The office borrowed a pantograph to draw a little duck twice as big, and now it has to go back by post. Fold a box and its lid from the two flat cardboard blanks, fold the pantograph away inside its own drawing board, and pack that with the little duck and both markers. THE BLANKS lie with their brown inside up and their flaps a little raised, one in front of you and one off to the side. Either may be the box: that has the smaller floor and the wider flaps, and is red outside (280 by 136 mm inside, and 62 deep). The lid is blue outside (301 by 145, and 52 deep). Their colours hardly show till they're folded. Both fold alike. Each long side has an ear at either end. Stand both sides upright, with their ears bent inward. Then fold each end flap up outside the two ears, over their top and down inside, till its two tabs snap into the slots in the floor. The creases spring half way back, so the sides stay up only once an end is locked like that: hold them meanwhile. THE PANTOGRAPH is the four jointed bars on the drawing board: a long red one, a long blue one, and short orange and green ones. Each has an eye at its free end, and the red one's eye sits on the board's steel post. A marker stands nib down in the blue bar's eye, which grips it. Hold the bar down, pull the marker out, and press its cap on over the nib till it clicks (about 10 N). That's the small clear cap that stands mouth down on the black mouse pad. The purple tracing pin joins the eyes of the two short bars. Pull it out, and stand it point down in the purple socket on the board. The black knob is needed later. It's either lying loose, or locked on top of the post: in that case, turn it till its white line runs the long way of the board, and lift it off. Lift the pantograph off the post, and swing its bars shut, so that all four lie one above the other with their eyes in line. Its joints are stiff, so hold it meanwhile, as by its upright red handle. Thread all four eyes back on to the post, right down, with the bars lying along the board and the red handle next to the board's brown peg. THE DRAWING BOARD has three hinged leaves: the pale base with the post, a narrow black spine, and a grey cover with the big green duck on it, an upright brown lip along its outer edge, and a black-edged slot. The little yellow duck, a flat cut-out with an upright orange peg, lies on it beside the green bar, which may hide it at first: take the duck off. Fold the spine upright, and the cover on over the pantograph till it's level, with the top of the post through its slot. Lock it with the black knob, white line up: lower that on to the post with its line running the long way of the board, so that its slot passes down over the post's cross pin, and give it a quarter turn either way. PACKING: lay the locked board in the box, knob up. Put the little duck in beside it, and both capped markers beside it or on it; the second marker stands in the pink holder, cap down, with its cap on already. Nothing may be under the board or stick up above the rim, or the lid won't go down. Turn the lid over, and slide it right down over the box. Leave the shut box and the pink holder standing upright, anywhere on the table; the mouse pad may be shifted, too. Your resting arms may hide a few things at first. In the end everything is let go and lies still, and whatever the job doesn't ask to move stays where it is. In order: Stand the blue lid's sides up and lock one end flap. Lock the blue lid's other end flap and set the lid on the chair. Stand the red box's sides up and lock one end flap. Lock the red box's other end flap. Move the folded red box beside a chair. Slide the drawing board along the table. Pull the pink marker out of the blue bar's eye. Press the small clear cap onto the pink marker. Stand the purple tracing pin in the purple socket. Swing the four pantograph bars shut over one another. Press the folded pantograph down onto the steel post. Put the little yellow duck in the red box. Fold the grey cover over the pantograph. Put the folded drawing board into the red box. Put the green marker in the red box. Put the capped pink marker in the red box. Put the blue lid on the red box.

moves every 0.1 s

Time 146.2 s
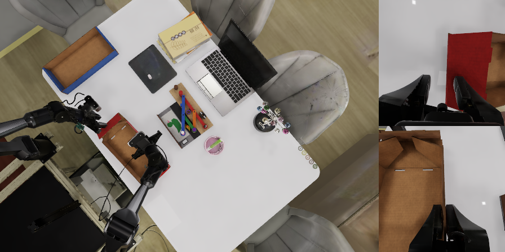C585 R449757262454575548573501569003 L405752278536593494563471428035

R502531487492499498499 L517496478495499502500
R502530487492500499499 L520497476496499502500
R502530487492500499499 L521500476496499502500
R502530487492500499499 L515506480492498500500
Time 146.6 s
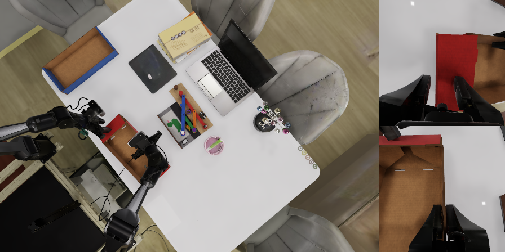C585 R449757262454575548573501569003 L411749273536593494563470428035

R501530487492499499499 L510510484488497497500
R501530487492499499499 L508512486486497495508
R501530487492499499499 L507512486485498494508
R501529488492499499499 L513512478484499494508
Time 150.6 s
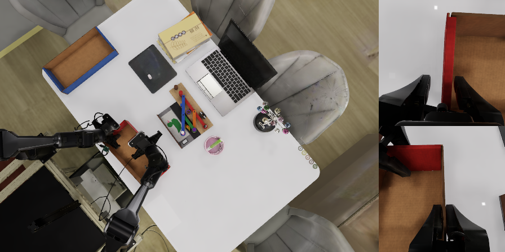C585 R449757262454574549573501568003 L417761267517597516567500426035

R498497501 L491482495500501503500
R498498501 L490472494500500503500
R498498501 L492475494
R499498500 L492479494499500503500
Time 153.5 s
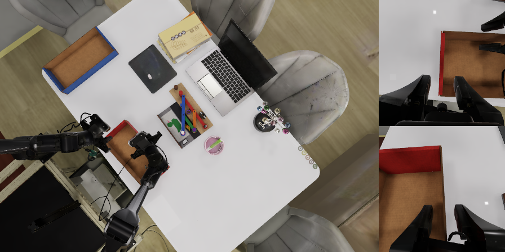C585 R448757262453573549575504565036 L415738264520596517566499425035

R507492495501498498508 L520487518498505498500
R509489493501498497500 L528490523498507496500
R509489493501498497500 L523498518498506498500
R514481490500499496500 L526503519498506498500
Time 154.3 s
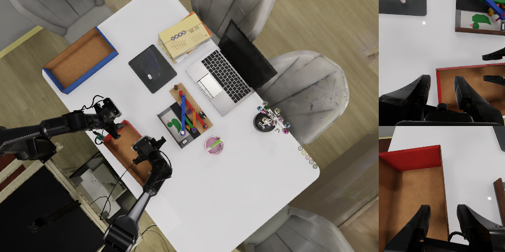C585 R453751256453575547577509563040 L431733278533594512556491418035

R512482494495505495500 L532499521500505493500
R512482494493508495500 L537498525500505492500
R511483496495506494500 L531498521500504493500
R509484497496505494500 L527498519501504493500
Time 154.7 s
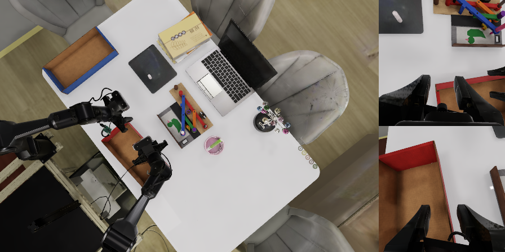C585 R455748253458580543583515553040 L440733285539591512552489415035

R508485498498504494500 L525497516501503493500
R508485499498504494500 L524495515501503493500
R507486500499503494500 L521495513500502493500
R507488500500502494500 L518495511500502494500
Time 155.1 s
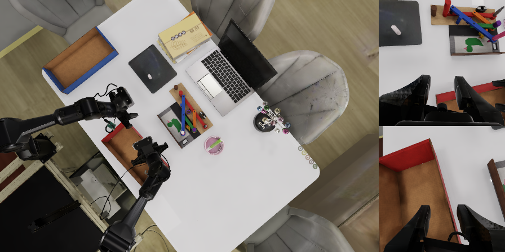C585 R456747251461582541587518547040 L446732289543589512548488413035

R507488501501501494500 L516495510500502494500
R508488501501500494500 L515495509500501495500
R507489501501500494500 L514495508500501495500
R507489502501500494500 L514494508500501495500
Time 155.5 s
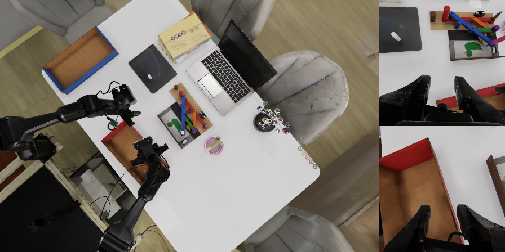C585 R456746250462584540588519543040 L449732291545589512547488412035

R508489502501500494500 L514494508500501494500
R508489503502499494500 L512494506500501495500
R508489504503498494500 L510495505499500495500
R508489504504498493500 L508495503499500496500
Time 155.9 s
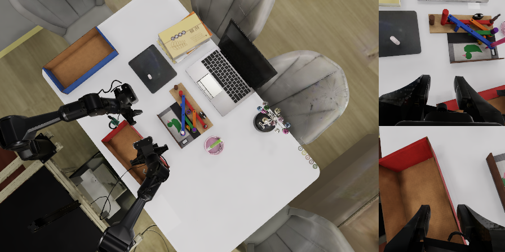C585 R456746250463584539589520542040 L450732292546588512546488412035

R508490504504498493500 L507494503499500496500
R508490504504498494500 L507494503499500496500
R507492504504498494500 L506494503499500496500
R508492504503498494500 L506495502499500496500
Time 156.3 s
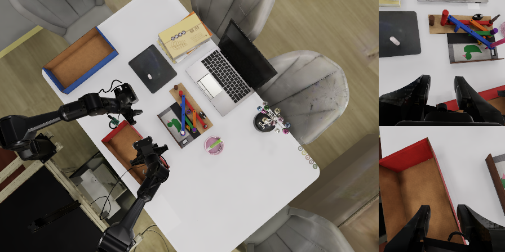C585 R456745250463584539589519542040 L451732292547588512545488412035

R507492504503498494500 L506495502499500496500
R507492504504498494500 L506495502499500496500
R507492505504498494500 L506495502499500496500
R508492505504497494500 L506495502499499496500
R508492504504497494500 L506495502499499496500
R508492504504497494500 L506495503499499497500
R507492505504497494500 L505495503499500497500
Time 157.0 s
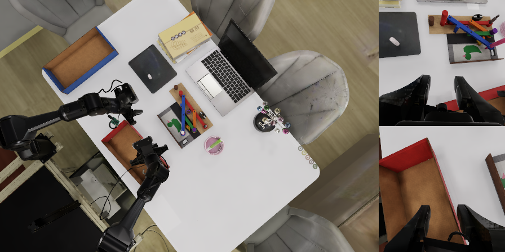C585 R456745250463584539589520541040 L451732292547588512545487412035

R507492505504497494500 L505495503499500497500
R507492505504497494500 L505496503499500497500
R508492504504497494500 L505496502499499497500
R507492504504497494500 L505495502499499497500
R507493504503498494500 L505495502499499497500
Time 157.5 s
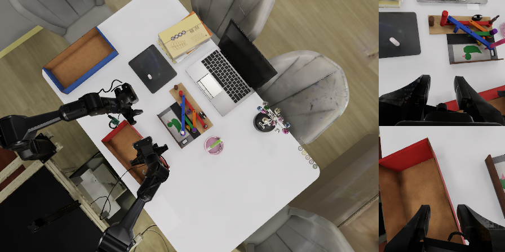C585 R456745250463584539589519542040 L451732292547588512545487412035

R506493504503498495500 L505495503499500497500
R506493504503499495500 L505495503499500497500
R506493504503499495500 L505495503499500497500
R506493504503499495500 L505496502499499497500
R506493504503499496500 L504496502499499497500
R506493504503499496500 L504496502499499497500
R506493504503499496500 L504496503499500497500
R506493504503499496500 L504496503499500497500
R506493504503499496500 L504496503499500497500
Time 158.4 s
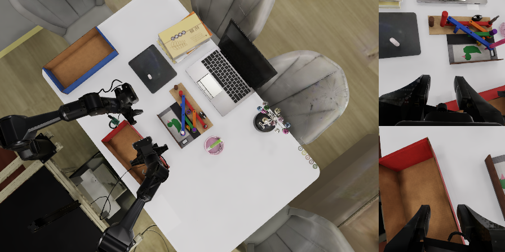C585 R456745250464585539589518543040 L451732292547587512545487412035

R506493504503499496500 L505496502499499497500
R505494503503499496500 L505496502499499497500
R504496503502499497500 L504496502499499497500
R503498502 L504496502499500497500
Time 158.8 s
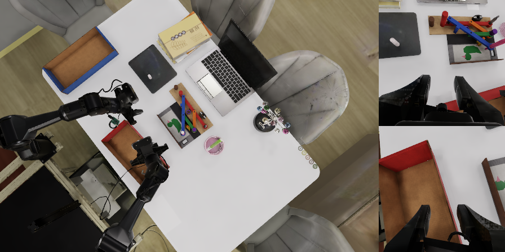C585 R457743250465585540589515544040 L451732292547587512545487412035

R502500502 L504496503499500497500
R502501501 L504496503499500497500
R502501501 L504496502499499497500
R502501501 L505496501499499497500
R502501501 L505496502499499497500
R502501501 L504496503499500497500
L504496503499499497500
L504496503499500497500
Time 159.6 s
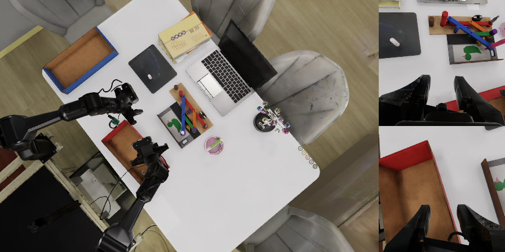C585 R457743251466585540588515544040 L451732292547587512545487412035

R502497493495507499500 L523496517501502493496
R502493485490514498500 L541496532504504489500
R504492480488520497500 L555492544507505486500
R504496477487523497500 L559488548509505484500
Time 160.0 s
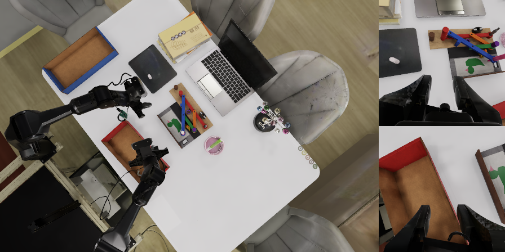C585 R458740247474589537594515531040 L463734301553584513541488409032

R506501474488524497500 L558490546511505483500
R507505473488524496500 L555494544512505482500
R509507473490525495500 L545512537513504482500
R510508473491525493500 L536527532514502482500
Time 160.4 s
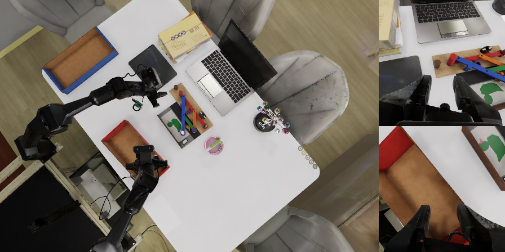C585 R459740238487594531599513504040 L477742314564575519534495406032

R512508473493526492500 L526522524512501484500
R513508473494526492500 L520511519510499486500
R513508473496526491495 L513492513507499488500
R514508474498525491495 L510478510505498489500
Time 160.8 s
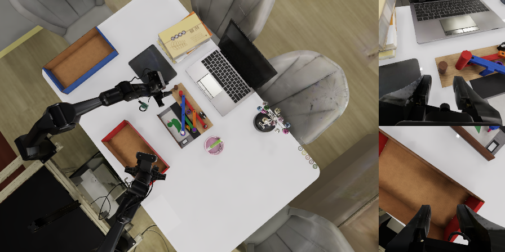C585 R461740229501596527597505475037 L481754318568569523532500405032

R514508474500525490500 L508473508503498491500
R515509475501524490500 L507472507502499492500
R512511476503524491500 L506473506502499492500
R510512477505524492500 L506473506503499492500
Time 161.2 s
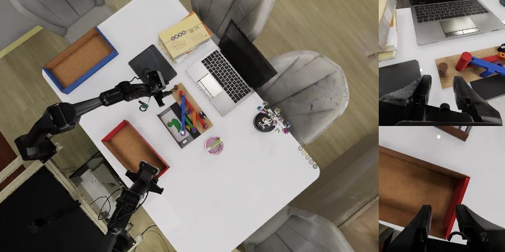C585 R463741220516595526586499449036 L482754318569568524532500405032

R509515478507524492500 L506473506502498492500
R508517479508524493500 L506473506502498492500
R508515484508519494500 L506473507502498492500
R507511490507514495500 L506473507502499492500
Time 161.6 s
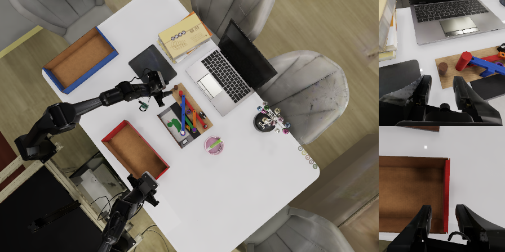C585 R463745212527592527569501428036 L482754318569568524532500405032

R506507497504507496500 L506472506502499492500
R506506501501502496500 L506472507503499492500
R506506502499499496500 L506473507502498492500
R506506502499497496500 L506473507502498492500
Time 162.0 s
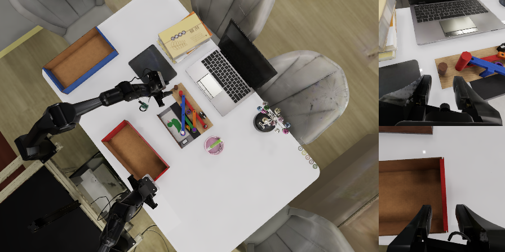C585 R463745211530591529564503424036 L482754318569568523532500405032

R506506502499497496500 L506473507502498492500
R506507502498497496500 L506473507503498492500
R506507502498497496500 L506473507503498492500
R506507502498497496500 L506473507502498492500
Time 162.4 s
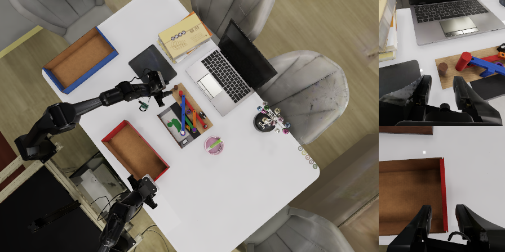C585 R463744211530591529564503424036 L482754318569568524532501405032

R506507502498497497500 L506473506502498492500
R506507502498497497500 L506473506502498492500
R506507502498497496500 L506473506502498492500
R505507502498497496500 L506473506502498492500
R506507502498497497500 L506473506502498492500
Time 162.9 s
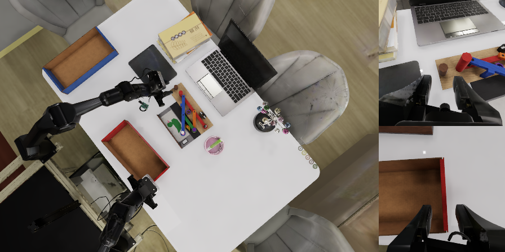C585 R463744211530591529564503424036 L482754318570567524532501405032

R506507502498497497500 L505475506502499493500
R506507502498497496500 L504479504501499494500
R505507502498497496500 L502484503501500496500
R505507502498497497500 L502488503
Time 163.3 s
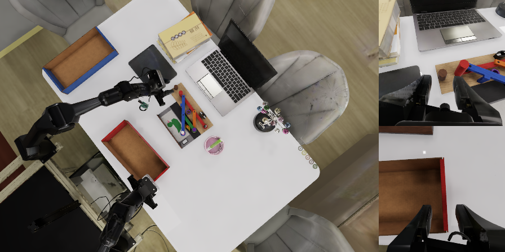C585 R463744211530591529564503424036 L483751318572565525533499406032

R506507502498497497500 L501490503
R506507502498497496500 L501490502
R506507502498497497500 L501490502
R506507502498497497500 L501490502
R506507502498497496500 L501490503
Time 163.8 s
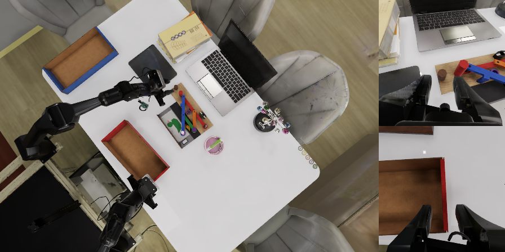C585 R463744211530591529565503424036 L483750318572565525533499406032

R505507502498497496500 L501490503
R505507502498497497500 L501491502
R506507502498497497500 L501492502
R506507502498497496500 L501492502
R506507502498497497500 L501493502
R506507502498497497500 L501493502
R506507502498497497500 L501493502
